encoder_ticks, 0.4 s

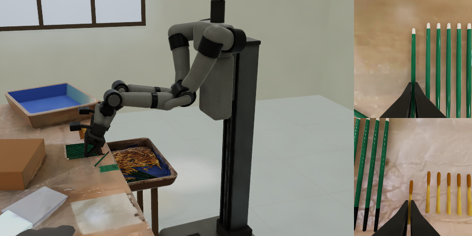R joints 12 -25 -8 -106 -29 71 -1, 574 -86 15, 54 -4 -84, -6 -100 1, 3. L joints -10 -18 -2 -83 -16 70 -3, 626 83 15, 46 -4 -89, -10 -100 0, 4. Torso joints 680. Base. Camera 864 1614 716, -35 -87 -34, -93 37 0
2180,1764,1958,846,1716,2851,2039,3,1937,1844,2027,1103,1866,2849,2017,4,680,0,0,2048

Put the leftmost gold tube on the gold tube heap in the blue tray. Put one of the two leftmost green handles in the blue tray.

2169,1942,1895,656,1745,2975,1917,0,1977,1951,1903,882,1911,2983,1947,0,680,0,0,2048
